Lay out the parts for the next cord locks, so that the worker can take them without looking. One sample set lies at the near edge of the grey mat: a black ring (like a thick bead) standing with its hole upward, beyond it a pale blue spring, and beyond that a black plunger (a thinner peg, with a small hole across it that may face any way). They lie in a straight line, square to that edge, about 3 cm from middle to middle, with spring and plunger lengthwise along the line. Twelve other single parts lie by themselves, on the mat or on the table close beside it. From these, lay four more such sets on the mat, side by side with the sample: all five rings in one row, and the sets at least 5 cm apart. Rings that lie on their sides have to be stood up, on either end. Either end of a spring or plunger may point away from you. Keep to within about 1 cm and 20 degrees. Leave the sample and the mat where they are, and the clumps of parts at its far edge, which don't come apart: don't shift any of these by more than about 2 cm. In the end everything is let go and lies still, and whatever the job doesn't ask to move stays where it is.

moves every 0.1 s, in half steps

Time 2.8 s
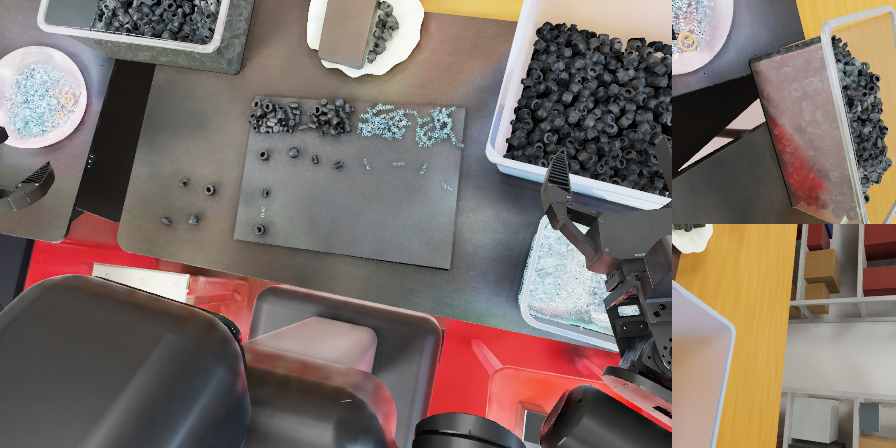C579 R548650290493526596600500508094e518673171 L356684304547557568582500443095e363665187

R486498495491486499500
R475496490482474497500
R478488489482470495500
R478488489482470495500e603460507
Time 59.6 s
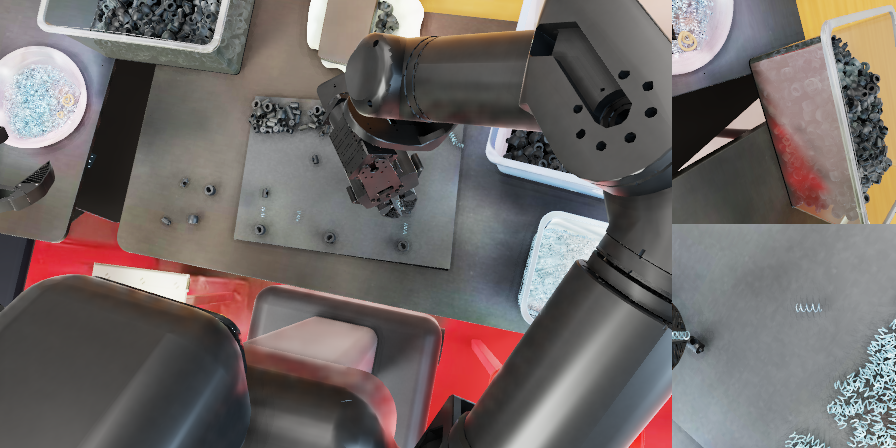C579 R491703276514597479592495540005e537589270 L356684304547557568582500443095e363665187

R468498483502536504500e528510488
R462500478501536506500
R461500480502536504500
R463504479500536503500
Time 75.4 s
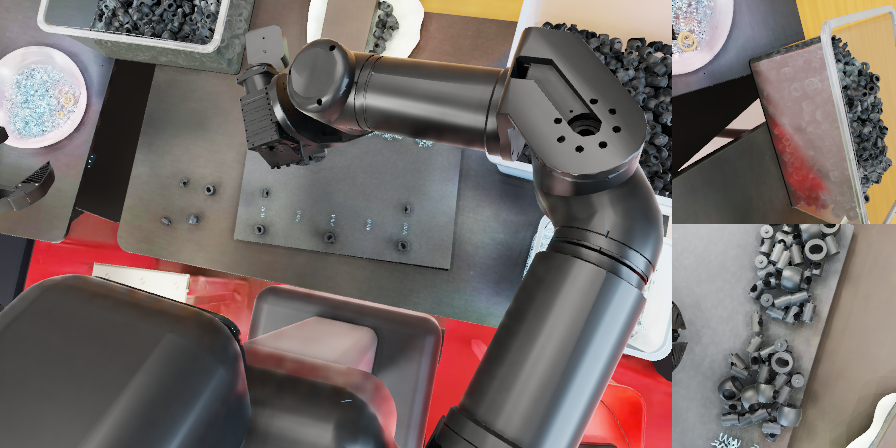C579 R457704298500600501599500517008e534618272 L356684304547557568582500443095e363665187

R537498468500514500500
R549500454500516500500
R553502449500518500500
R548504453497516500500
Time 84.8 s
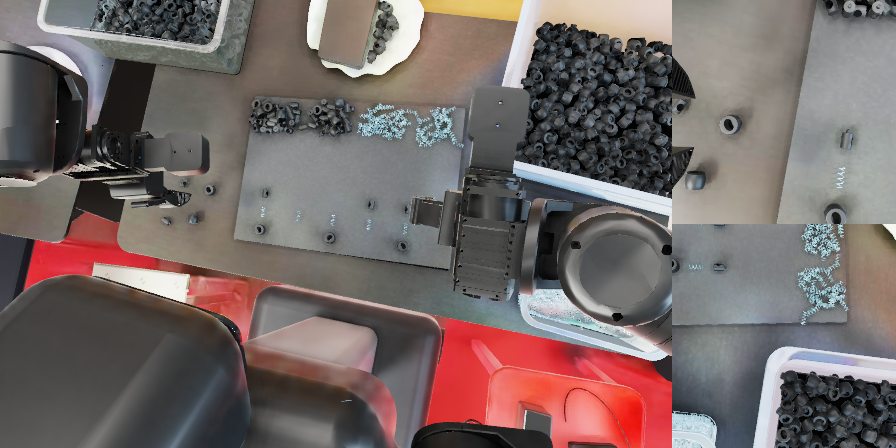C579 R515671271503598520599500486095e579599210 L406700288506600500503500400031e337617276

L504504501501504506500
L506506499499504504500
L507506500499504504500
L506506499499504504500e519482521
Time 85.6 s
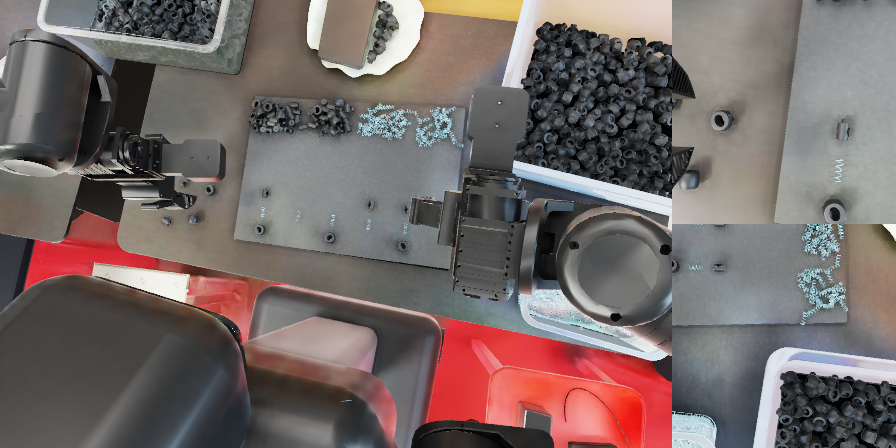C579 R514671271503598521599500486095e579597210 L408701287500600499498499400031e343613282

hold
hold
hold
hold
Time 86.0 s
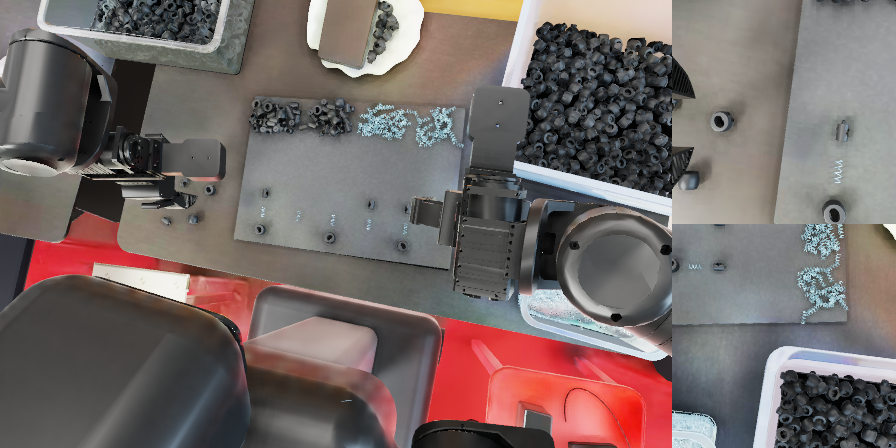C579 R515671271503598521599500486095e579597210 L408701287500600499498499400031e343613282

hold
L507510500
L514520500
L515526496
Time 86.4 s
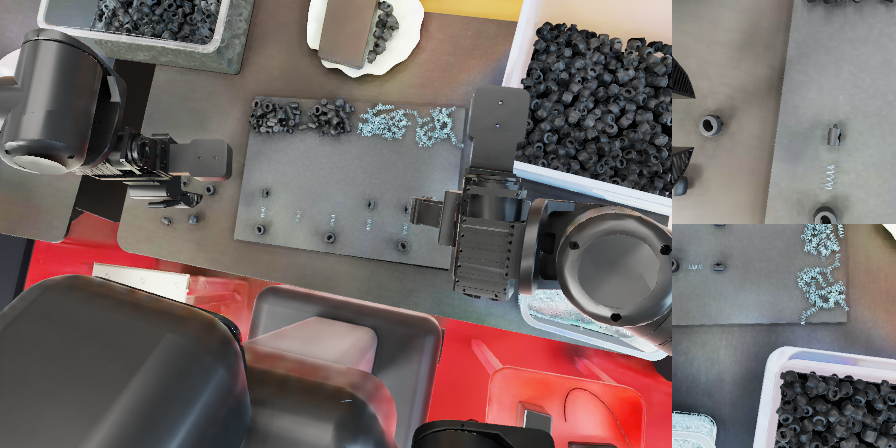C579 R515671271503598521599500486095e579597210 L410704288501600500498500400031e345614284

L515524496499502502500e522490518
L509526494e518484515
L500526500
L499526502
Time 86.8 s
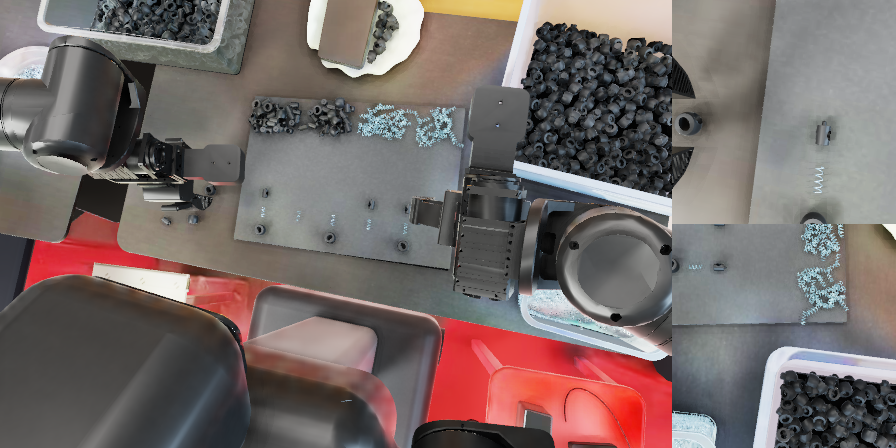C579 R515671271503598521599500486095e579597210 L412708287500600500497500400031e348613286

L501522498
L500518497e509484509
L500516497e509478509
L496510502
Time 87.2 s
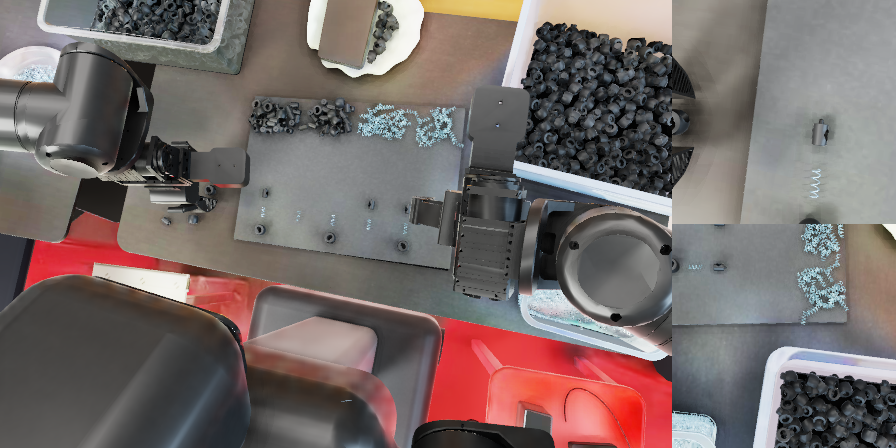C579 R515671271503598521599500486095e579597210 L412712287500600500497500400031e349612287

L497506500
L499502502500500500494
L500502500500500500494e503490502
L500502500500500500488e503490502
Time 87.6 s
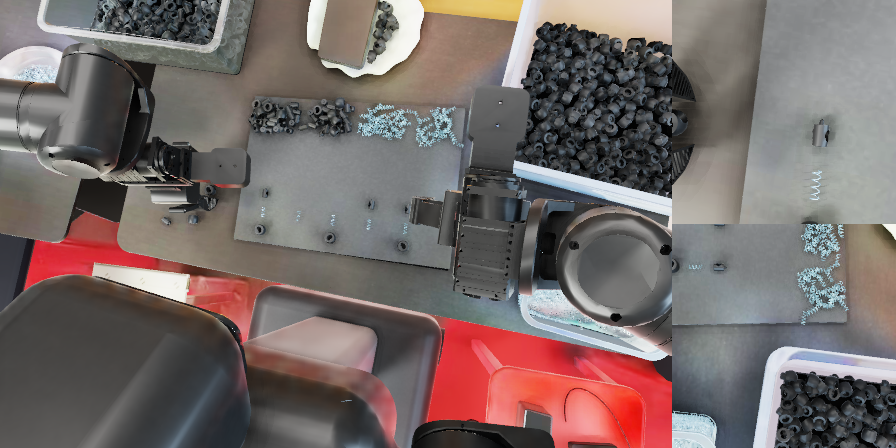C579 R515671271503598521599500486095e579597210 L412713287500600500497500400026e349611288

L497500500502500501488
L499500502500500500488
L500500497500500500489
L500500500500500500491
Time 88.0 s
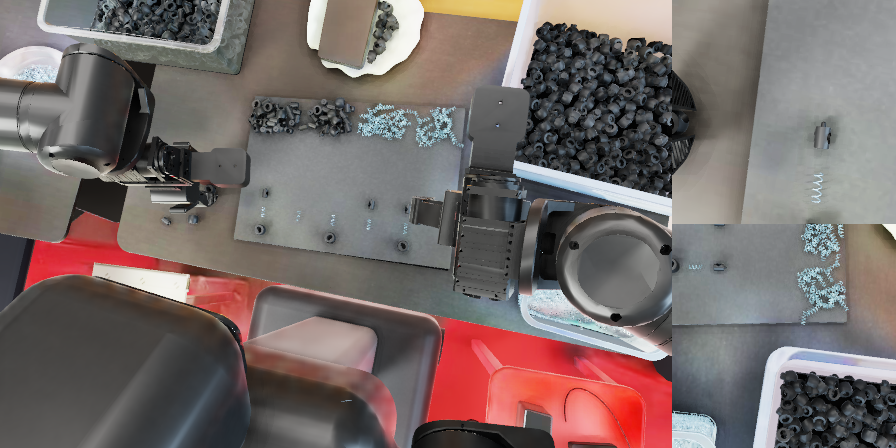C579 R515671271503598521599500486095e579597210 L412713287500600500497500400015e350611288

L501500498500500500492
L500500500500500500495
L500500500500500500495
L500488500500500500504
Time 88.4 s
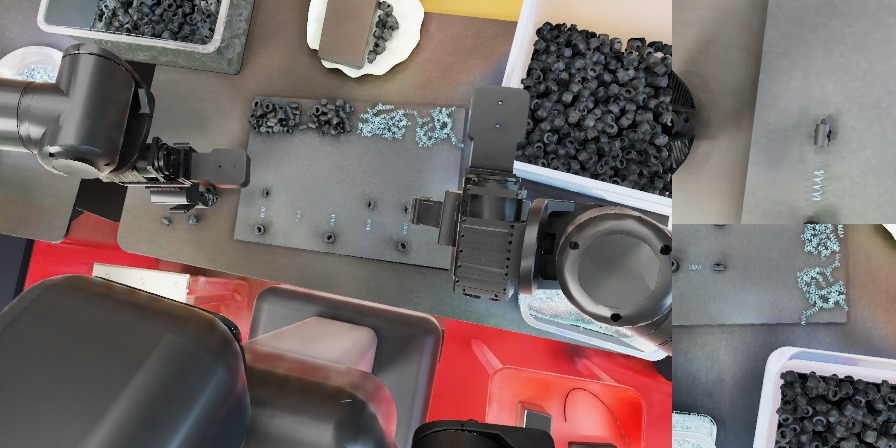C579 R515671271503598521599500486095e579597210 L412713287500600500497500400015e350610288

L500476500
L502472501
L500472503
L500470503e500464500
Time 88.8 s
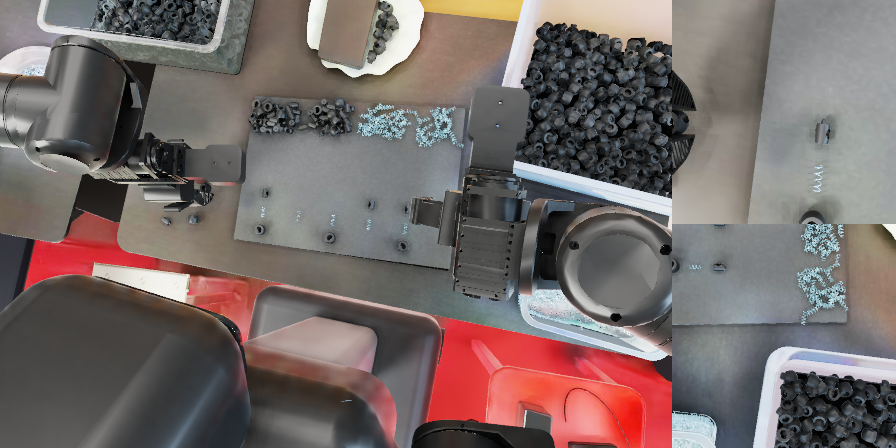C579 R515671271503598521599500486095e579597210 L412708287500600500497500400015e349607288

L502470501e502460501
L499482502
L500494500
hold
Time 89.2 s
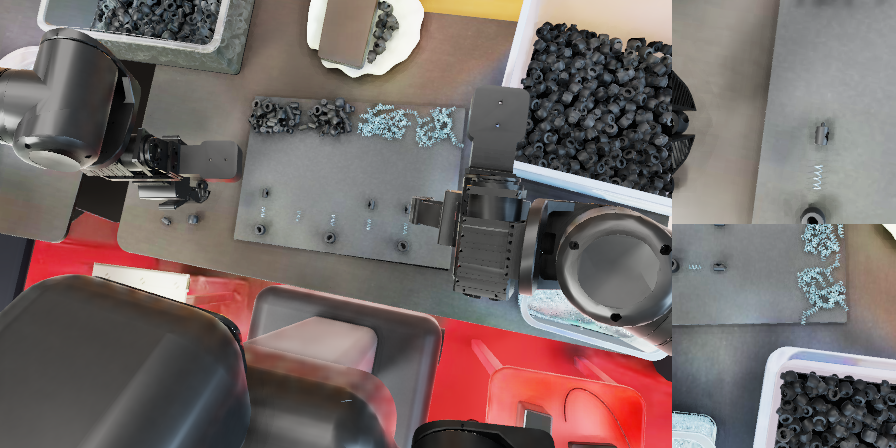C579 R515671271503598521599500486095e579597210 L412705288500600500497500400015e350603288

hold
L510500492
L522500486
L526500487
L525500488
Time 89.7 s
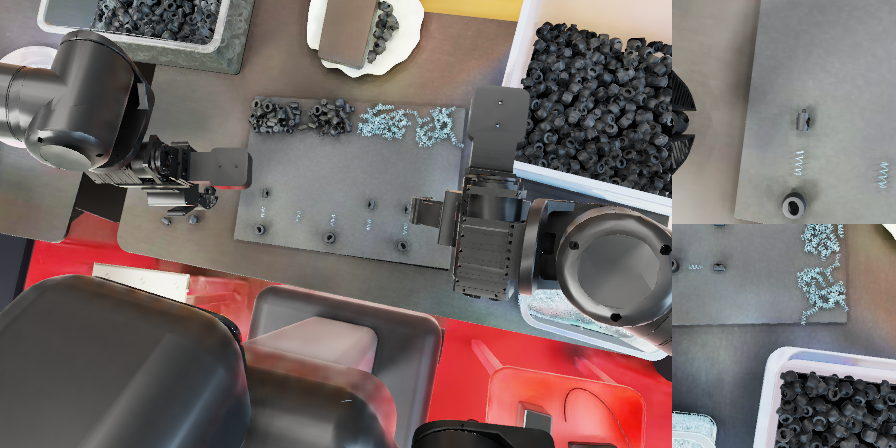C579 R515671271503598521599500486095e579597210 L416704285500600500497500400015e354603290

L517500493e524484512
L519500491e525482513
L521500491
L525500488
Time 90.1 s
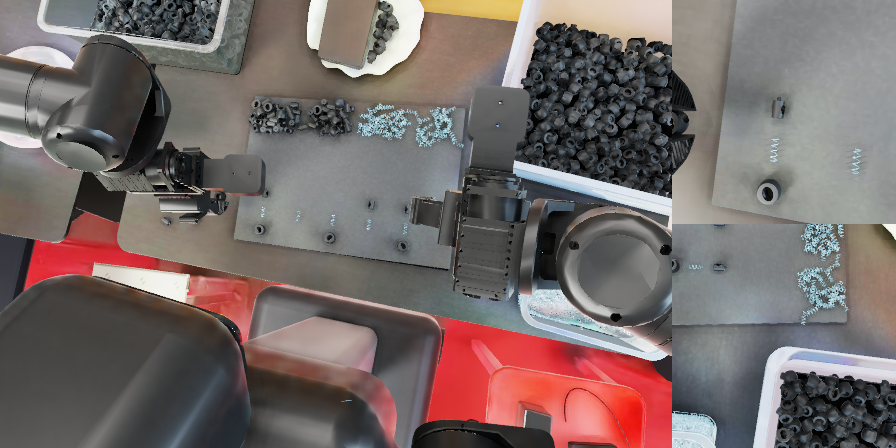C579 R515671271503598521599500486095e579597210 L420704283500600500497500400015e359600293

L525500488
L525502488
L525502488
L524502487
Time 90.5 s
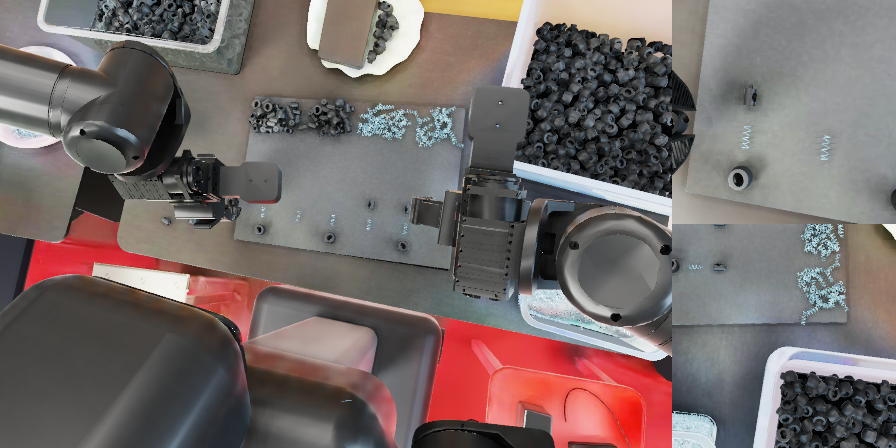C579 R515671271503598521599500486095e579597210 L425704280500600500497500400015e364600296

L524502487
L525500486
L526500487
L525502488
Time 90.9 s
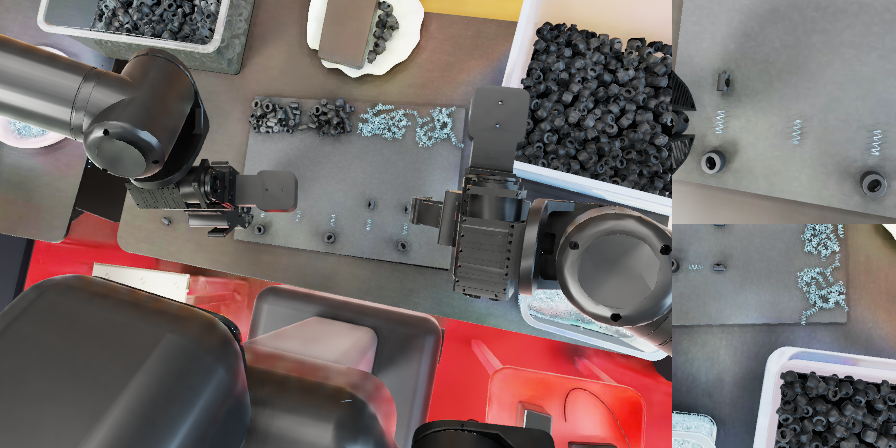C579 R515671271503598521599500486095e579597210 L431704277500600500497500400015e371600298

L525502488
L525500486
L524500487
L525502488
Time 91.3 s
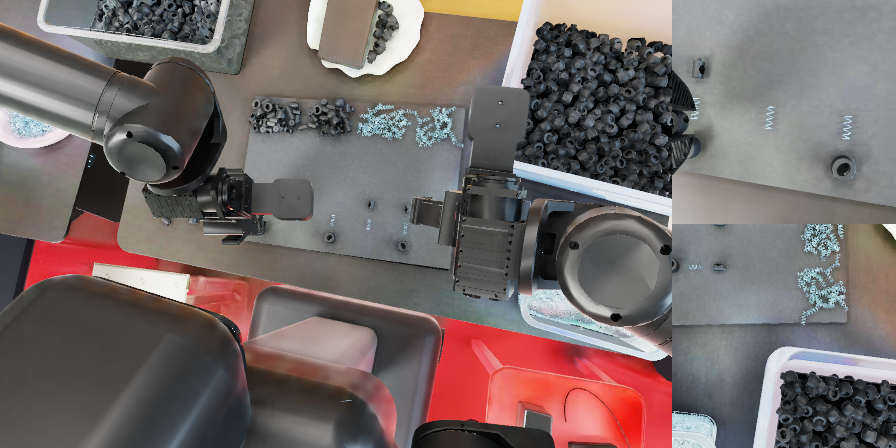C579 R515671271503598521599500486095e579597210 L436704275500600500497500400015e377600300

L526502487
L526502487
L525502488
L525502488
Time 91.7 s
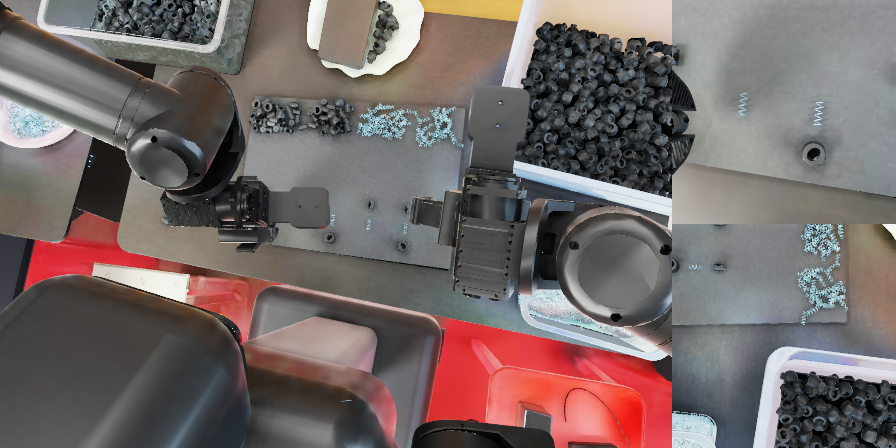C579 R515671271503598521599500486095e579597210 L441705272500600500497500400015e383600301

L522502489
L521500491
L517500493
L513500495
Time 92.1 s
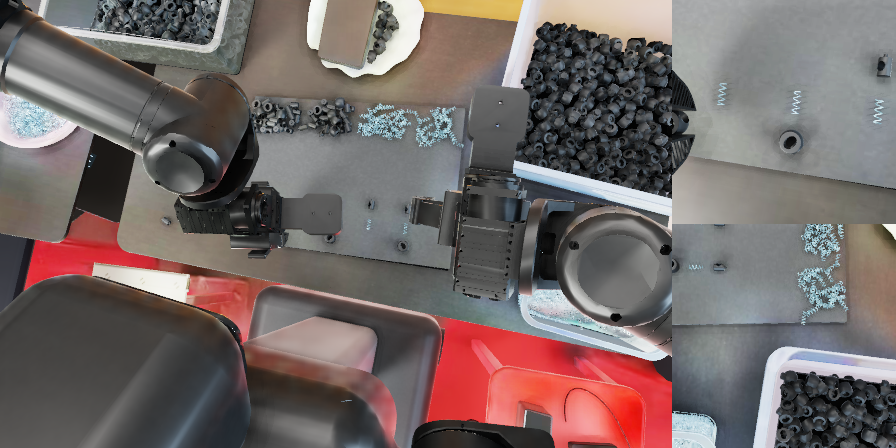C579 R515671271503598521599500486095e579597210 L444705270500600500497500400015e388600301

L511506495
L510508497e506520502
L510510497e506522502
L509510494
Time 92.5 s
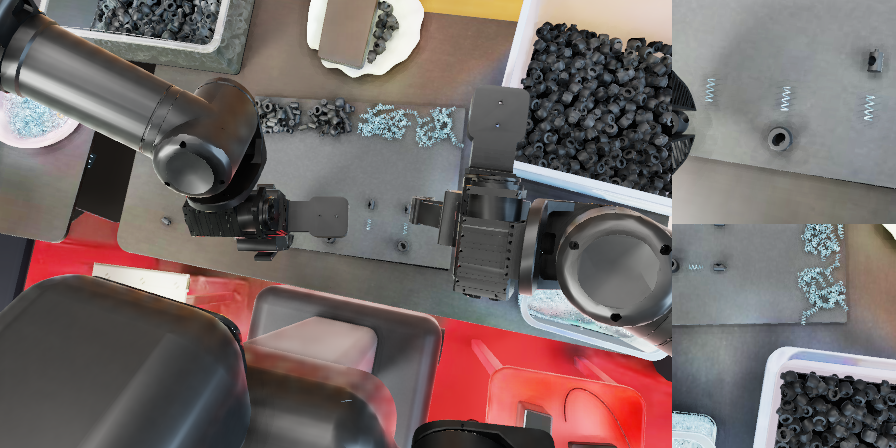C579 R515671271503598521599500486095e579597210 L446706269500600500497500400015e389603301

L508508496
L507506497
L507506497
L507508497
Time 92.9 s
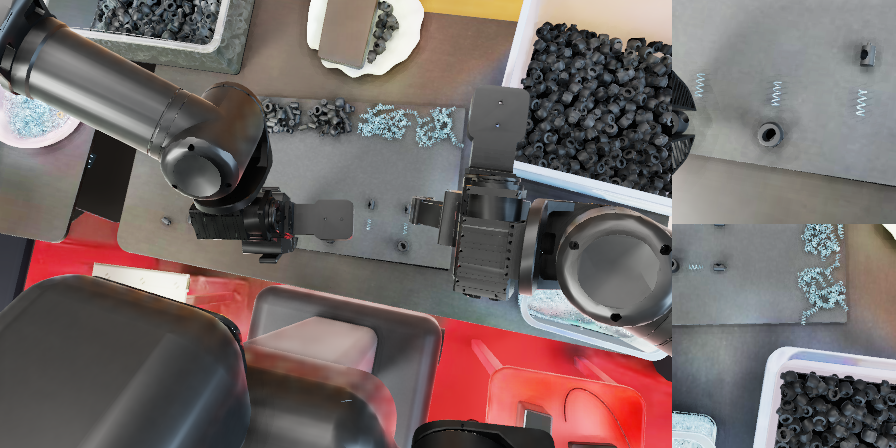C579 R515671271503598521599500486095e579597210 L447707269500600500497500400015e391604301

L505508496
L506508499
L503506500
L502506501e497520500
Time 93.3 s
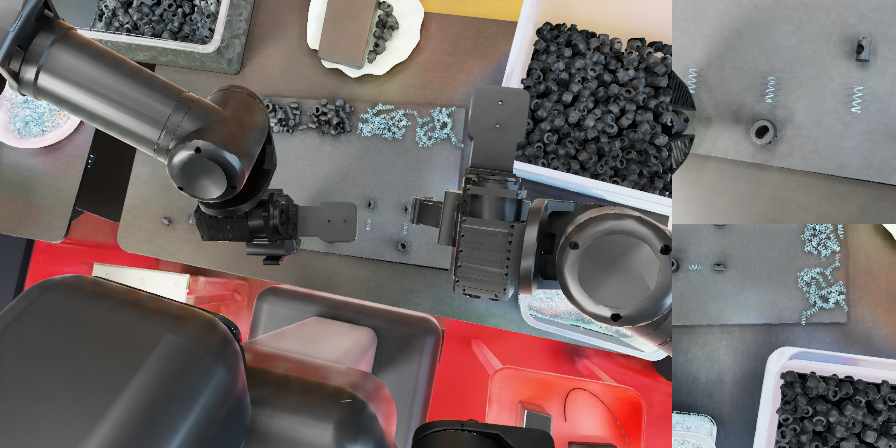C579 R515671271503598521599500486095e579597210 L448709268500600500497500400015e392605301

L502508501e496522499
L503510500
L502508501
L502506501
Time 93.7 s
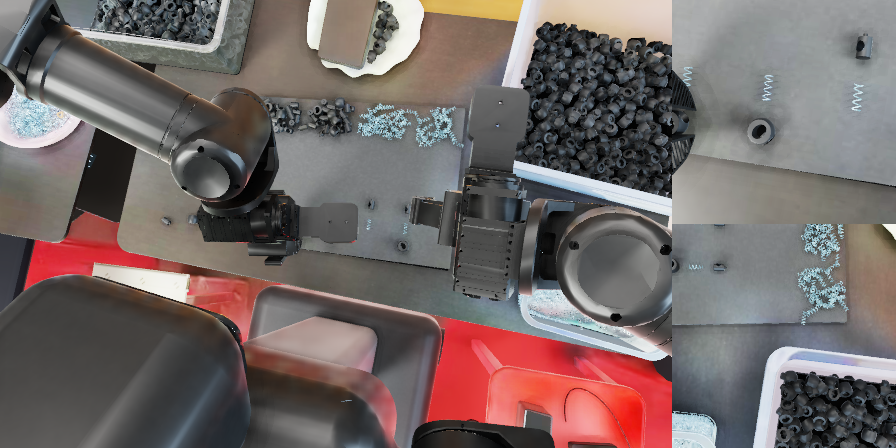C579 R515671271503598521599500486095e579597210 L448710268500600500497500400015e391608301

L499506502
L499506502
L500504500500500500514
L502502501500500500512
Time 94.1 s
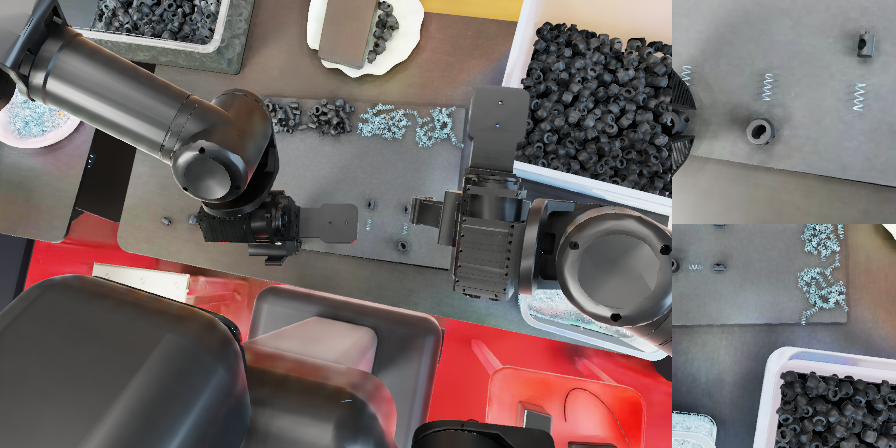C579 R515671271503598521599500486095e579597210 L448711268500600500497500400020e391608301

L502502501500500500509e496514499
Le496514499
hold
hold
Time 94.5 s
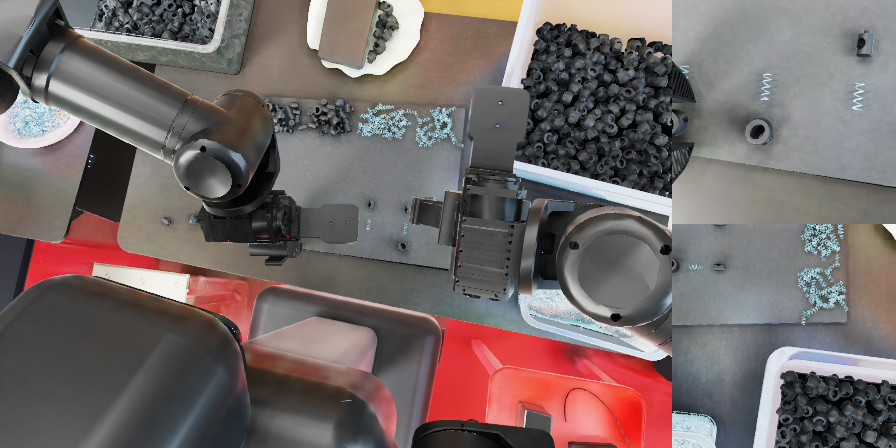C579 R515671271503598521599500486095e579597210 L448711268500600500497500400025e391610301

hold
L499488502
L497476500500502500500
L498470503
L486480502501506498500
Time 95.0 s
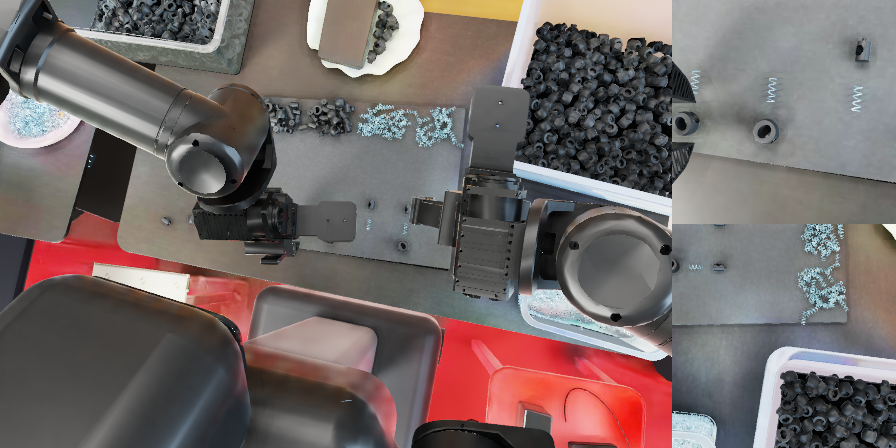C579 R515671271503598521599500486095e579597210 L448707269500600500496500400025e390607301

L476488503501510498500
L470492501500510500500
L473492503500510500500
L473492503500510500500
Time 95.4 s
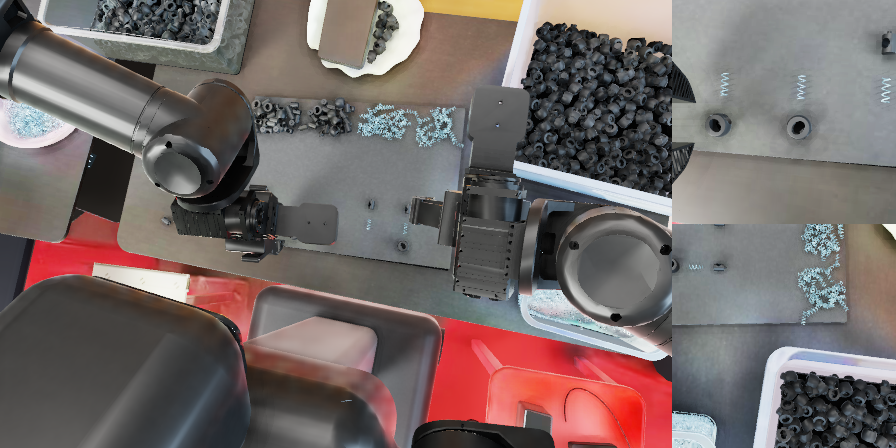C579 R515671271503598521599500486095e579597210 L442706269500600500489500401025e384606301

L472490502500508500500
L474492502500508500500
L475496504500508500500
L473498503501510498500
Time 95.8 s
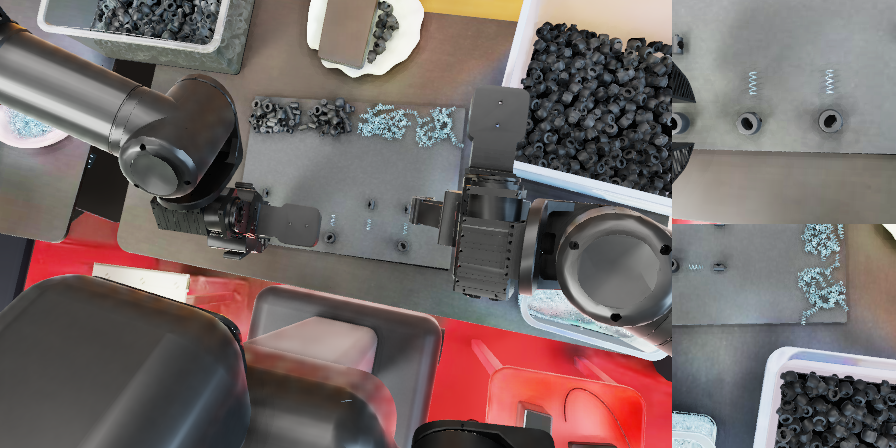C579 R515671271503598521599500486095e579597210 L437704270500600500484500401025e379606300

L472498502501510498500
L470500498500508500500
L470500501500508500500
L470500501500510500500
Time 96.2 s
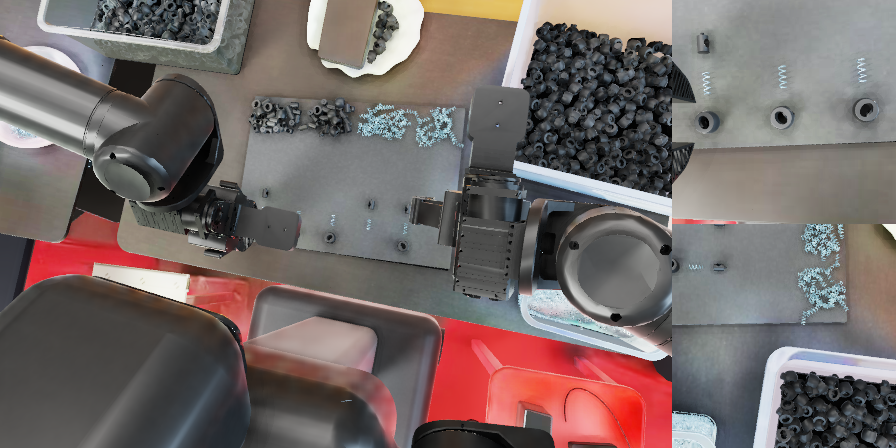C579 R515671271503598521599500486095e579597210 L431704271500600500478500402025e373606299

L472498502500510500500
L478500499500506500500e485484494
L478500499500506500500e485478494
L472498505502508501500
